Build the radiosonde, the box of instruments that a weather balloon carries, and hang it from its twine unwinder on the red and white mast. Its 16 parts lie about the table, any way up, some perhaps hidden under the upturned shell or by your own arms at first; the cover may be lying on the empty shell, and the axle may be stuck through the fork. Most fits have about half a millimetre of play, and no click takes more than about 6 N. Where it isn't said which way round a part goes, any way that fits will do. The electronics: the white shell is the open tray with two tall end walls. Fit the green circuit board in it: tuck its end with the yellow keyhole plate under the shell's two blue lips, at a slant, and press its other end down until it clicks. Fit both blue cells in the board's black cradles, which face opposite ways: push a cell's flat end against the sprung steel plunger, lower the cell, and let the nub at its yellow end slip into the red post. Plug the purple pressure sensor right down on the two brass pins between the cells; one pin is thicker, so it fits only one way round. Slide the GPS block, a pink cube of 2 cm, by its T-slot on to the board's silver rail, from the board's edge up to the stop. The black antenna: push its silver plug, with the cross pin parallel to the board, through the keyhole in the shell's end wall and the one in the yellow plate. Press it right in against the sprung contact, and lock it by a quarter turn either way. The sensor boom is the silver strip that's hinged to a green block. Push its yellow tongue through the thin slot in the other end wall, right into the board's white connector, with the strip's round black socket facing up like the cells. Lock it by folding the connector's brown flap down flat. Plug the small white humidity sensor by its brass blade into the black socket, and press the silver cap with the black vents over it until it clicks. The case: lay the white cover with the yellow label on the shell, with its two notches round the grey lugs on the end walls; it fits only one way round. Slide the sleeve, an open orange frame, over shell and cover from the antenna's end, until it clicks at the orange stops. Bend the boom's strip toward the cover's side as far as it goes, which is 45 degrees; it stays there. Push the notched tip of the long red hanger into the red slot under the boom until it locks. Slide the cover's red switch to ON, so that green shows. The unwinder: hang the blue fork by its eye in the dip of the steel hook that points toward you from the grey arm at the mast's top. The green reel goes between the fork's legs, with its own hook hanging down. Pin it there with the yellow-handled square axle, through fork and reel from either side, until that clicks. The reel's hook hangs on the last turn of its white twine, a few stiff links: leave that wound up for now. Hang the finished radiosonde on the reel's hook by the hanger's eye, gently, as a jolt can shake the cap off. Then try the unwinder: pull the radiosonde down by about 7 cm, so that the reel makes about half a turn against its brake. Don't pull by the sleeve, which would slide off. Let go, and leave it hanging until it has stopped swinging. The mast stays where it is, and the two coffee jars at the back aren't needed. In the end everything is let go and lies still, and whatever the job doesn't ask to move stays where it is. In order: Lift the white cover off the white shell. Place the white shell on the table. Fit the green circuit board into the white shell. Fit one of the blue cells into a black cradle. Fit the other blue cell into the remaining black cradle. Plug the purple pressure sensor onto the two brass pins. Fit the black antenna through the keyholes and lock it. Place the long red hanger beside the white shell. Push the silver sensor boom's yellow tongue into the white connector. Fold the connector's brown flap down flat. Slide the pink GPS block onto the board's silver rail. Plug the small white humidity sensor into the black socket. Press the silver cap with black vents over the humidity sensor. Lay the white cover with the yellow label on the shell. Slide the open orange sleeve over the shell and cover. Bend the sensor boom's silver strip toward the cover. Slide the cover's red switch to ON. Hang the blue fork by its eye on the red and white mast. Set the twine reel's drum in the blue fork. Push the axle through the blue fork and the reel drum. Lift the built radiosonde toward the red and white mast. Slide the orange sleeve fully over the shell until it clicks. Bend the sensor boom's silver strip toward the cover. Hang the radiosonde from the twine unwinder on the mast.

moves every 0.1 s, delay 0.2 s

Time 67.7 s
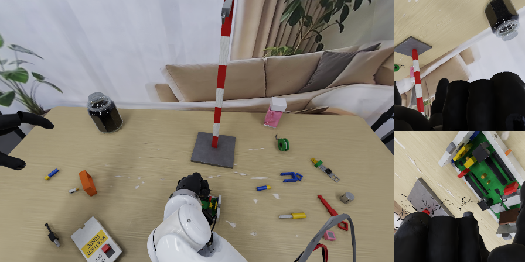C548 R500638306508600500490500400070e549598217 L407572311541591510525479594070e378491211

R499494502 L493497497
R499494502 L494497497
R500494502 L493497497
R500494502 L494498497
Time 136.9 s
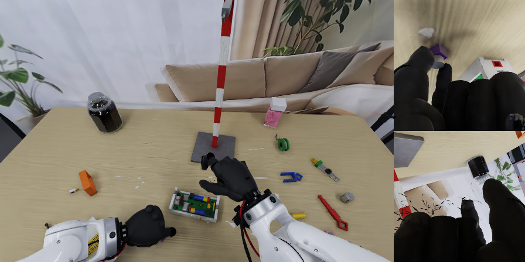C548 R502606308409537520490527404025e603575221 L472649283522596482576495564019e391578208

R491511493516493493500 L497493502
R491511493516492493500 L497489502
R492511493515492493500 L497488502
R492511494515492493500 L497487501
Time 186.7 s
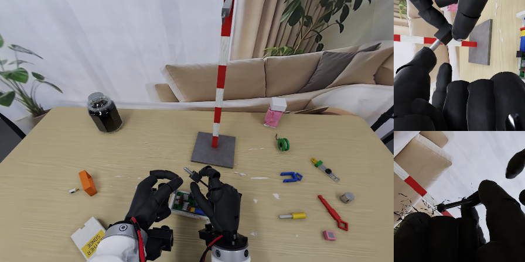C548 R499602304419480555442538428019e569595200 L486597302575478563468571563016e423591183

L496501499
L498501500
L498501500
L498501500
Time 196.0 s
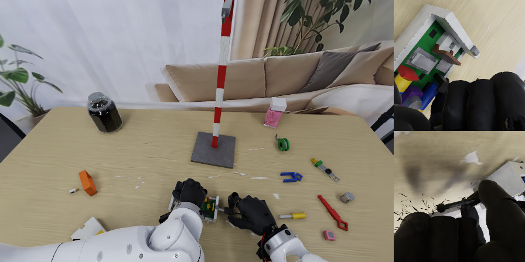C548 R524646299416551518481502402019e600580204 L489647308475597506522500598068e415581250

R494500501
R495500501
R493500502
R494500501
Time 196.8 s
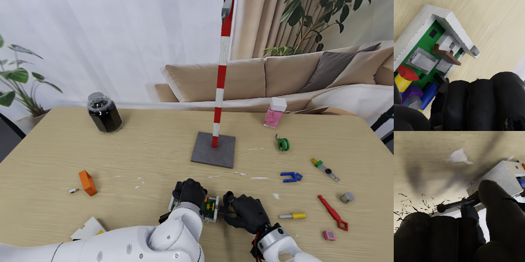C548 R520646300416551518481502402018e598581205 L489647308475597506522500598068e415581250

R493500502
R494499501
R492499501
R490499501 L502501499
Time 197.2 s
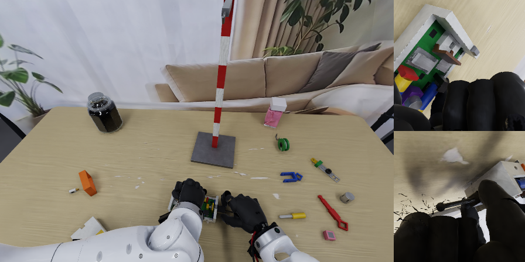C548 R519646300416551518480502402018e596582205 L489647308475597506522500598068e415581250

R500500500500500500490 L502501499
R500500500 L503501498
L503501498
L503501498
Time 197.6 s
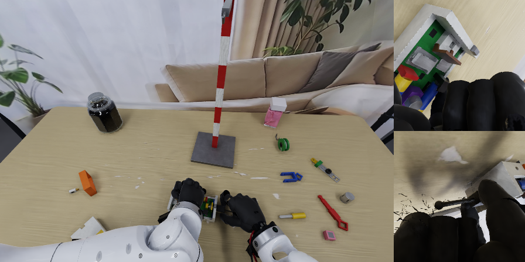C548 R518647301416552519480503402018e596583206 L488647308475597506521499598068e415581250

L503501498
R497499500494500501490 L503500498
R497499500488500502490 L503499498
R497497500484500503490 L503498498
R498496500482500504490 L503498499
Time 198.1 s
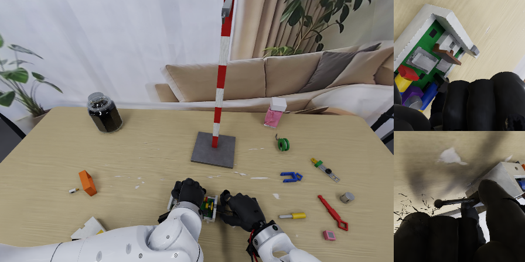C548 R518647301416552516479497402018e596583206 L488647308475597506521499598068e415581250

R498495501482499504490 L503497499
R498495502482499504490 L504497499
R499494502482500504490 L504496500
R499493503483500504490 L504495500
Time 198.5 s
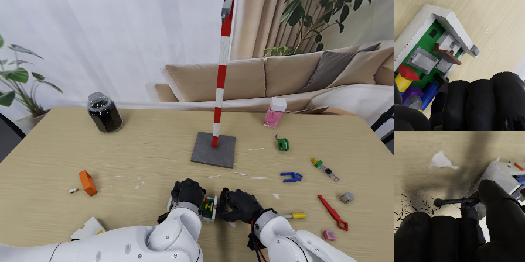C548 R518647300413550502480469407018e598581210 L488647307474596506521500598068e414580250

R499492503483500504490 L504495501
R500492504483500504490 L505495502
R500492505483500504490 L504495502
R499493505482500504490 L504494502
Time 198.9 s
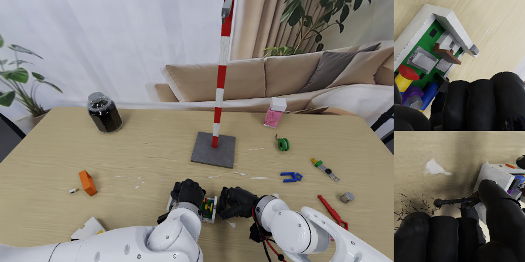C548 R517646299411544489483444419018e598581215 L488647307474596505521501598068e414580250

R499493505482500504490 L504494502
R500493505482500504490 L504494502
R500493505482501504490 L504494502
R500493505482501504490 L504494502
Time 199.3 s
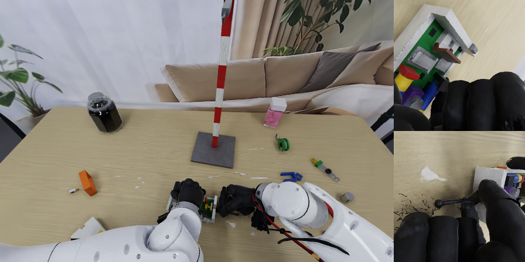C548 R517644299409534478487423437018e596581223 L488646307474596505521501598068e414580250

R500494505483501504490 L504494502
R500495505482500504490 L504494502
R499496505482500504490 L504494502
R499496505482501504490 L504494503
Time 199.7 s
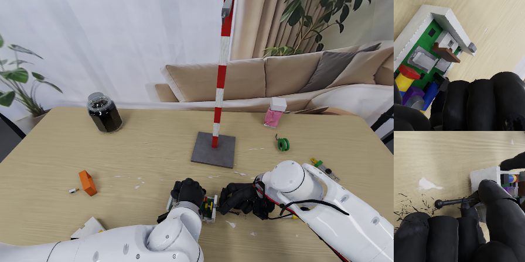C548 R517643299407522471491409460018e593581232 L488646307474596505521501598068e414580250

R500497504482501504490 L504494503
R500497504481501504490 L504493502
R500498504481501503490 L504493502
R501498504482501503490 L505493503
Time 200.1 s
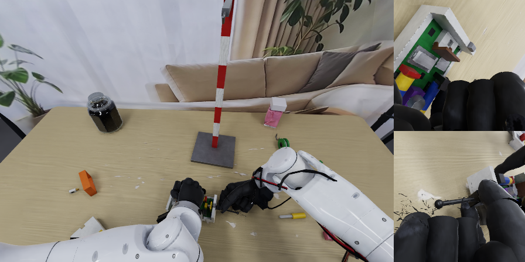C548 R517642299406508466497401486018e587580241 L488645307474596505521501598068e414580250

R504499504489501502490 L505493503
R507499503496501501490 L505492503
R506499502 L504493503
R504499502 L504495503
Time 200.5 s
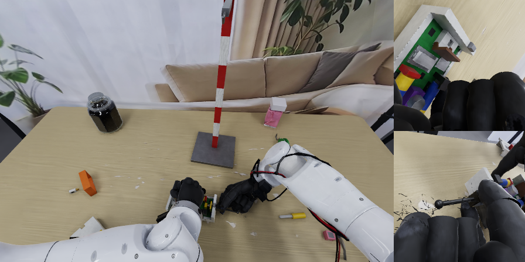C548 R517642299406497466501400506018e582579248 L488644307474596505521501598068e414580250

R503499502 L503496503
R502499502 L502496503
R502499502 L502496503
R502500502 L502497502
L502498501
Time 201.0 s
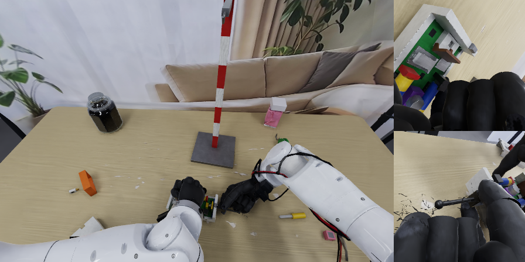C548 R518641300406497466501400507018e582578248 L488643307474597505522501598067e414579250

L501499501
hold
R501500500501500500519
R503500499500500500519
R505500502500500500514
R506500504
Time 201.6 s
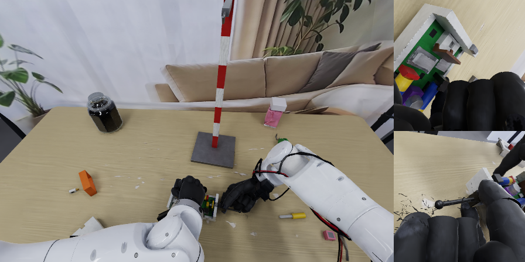C548 R519641300406497467501400506022e582578249 L489643307475597506522500598067e414579251

R506500507
R504500507
R503500506
R501500503
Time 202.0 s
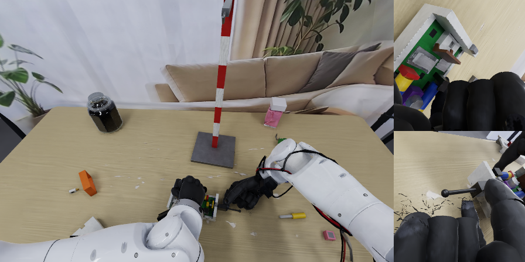C548 R522641303406497467501400506028e582577250 L489643307475597506522500598067e414579251

R501500502
R502500503
R503500504
R502500504
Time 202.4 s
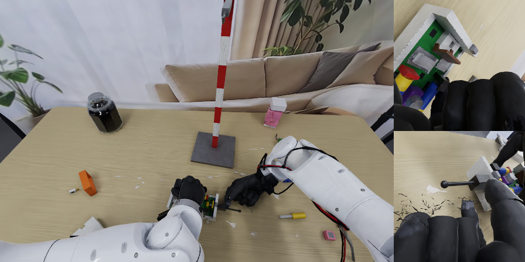C548 R523641305406497467501400506028e581576252 L489643307475597506522500598067e414579251

hold
Re501496504
R499501498e501496503
R501503498
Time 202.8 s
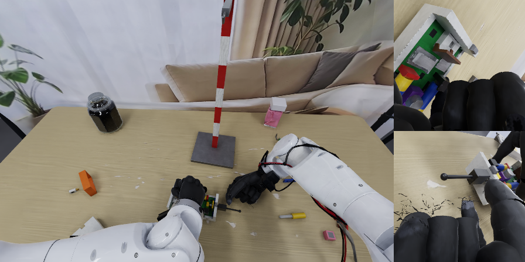C548 R524641307405497468502400506028e580575254 L489643307475597506522500598067e414579251

R500501499
hold
hold
hold
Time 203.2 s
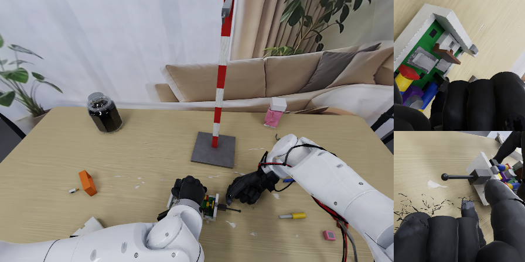C548 R524641306406497467501400506028e581574254 L489643307475597506522500598067e414579251

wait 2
R505494498507495500500 L501493500
R510489496514491500500 L501487501
R513487495517491499500 L503485503502500500490
R512487494517492499500 L503488504503500501490
R511487495518492499500 L504500502
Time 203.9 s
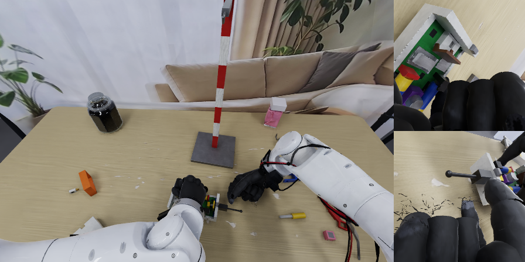C548 R527638306409502459501400494028e585574252 L489640307474597506522500598067e414579251

R511487495518493498500 L504509501502501501490
R511487495518494497500 L501515501
R511488495518494496500 L501516500
R510488495518494496500 L501512500
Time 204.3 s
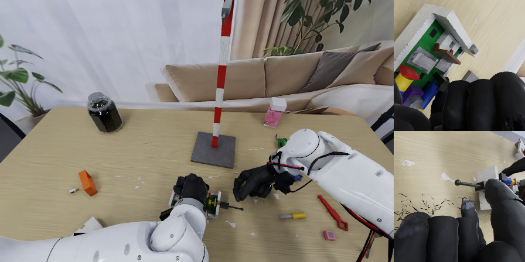C548 R531633304413515452500405469028e596571244 L490641308473596509522497597067e415579252

R509488494518494496500 L500507500
R510488494517494495500 L500504499
R510489494517494494500 L500503499
R509489495518494494500 L500503499
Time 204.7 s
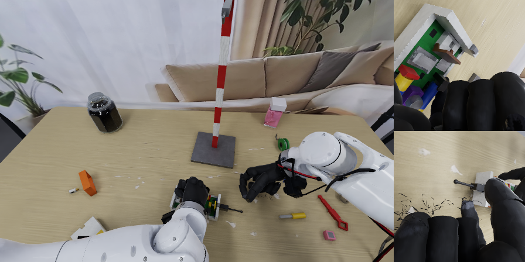C548 R536628303419533452498416445028e604567236 L491645308473596509522497597067e417581251

R508489494517494494500 L500503500
R505493496510497496500 L501502500
R504494496508497496500 L501502500
R505494497510497495500 L500502499
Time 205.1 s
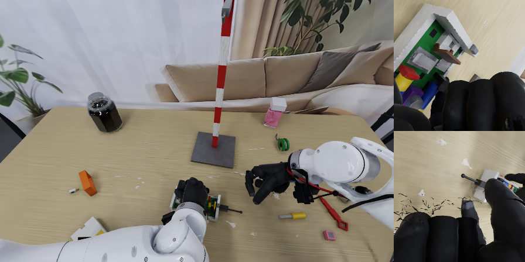C548 R539624301426551456496431427028e611562230 L490646308473596509522497597067e417581251

R506493497510497496500 L500502499
R503496497506498498500
R503497498506498497500 L500502500
R504496498508497496500
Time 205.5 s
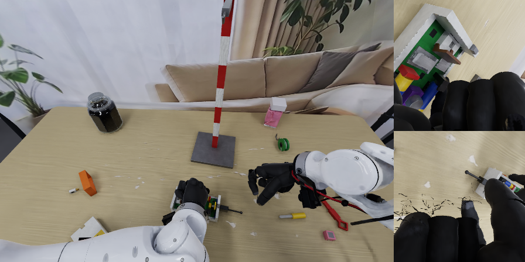C548 R541622300431560460496441419028e614558226 L491646308473596509522497597067e417581251

R505495497508497496500 L500502500
R504495497507497496500
R502497498504498498500
hold
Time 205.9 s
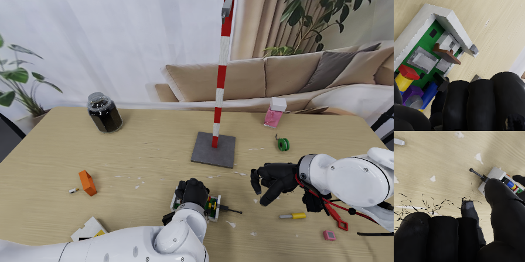C548 R543620300436567464496450414028e616555224 L491647308473596509522497597067e417581250

hold
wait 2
R513502508500506495500
R526504516500511490500
R522502514500509492500
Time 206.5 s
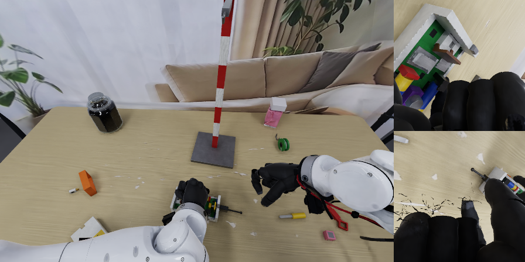C548 R544620300437570465494452413028e617554223 L491647308473596509522497597067e417581250

R522503511500510492500
R528504512500513489500
R520503509500508493500
R520503507500509493500
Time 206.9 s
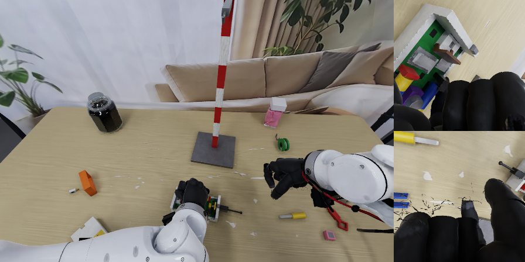C548 R554621305442578475474454415028e617553224 L491647308473596509522497597067e417581250

R529505508499513489500
R520503506499509492500
R519503505500509493500
R529504505500512489500
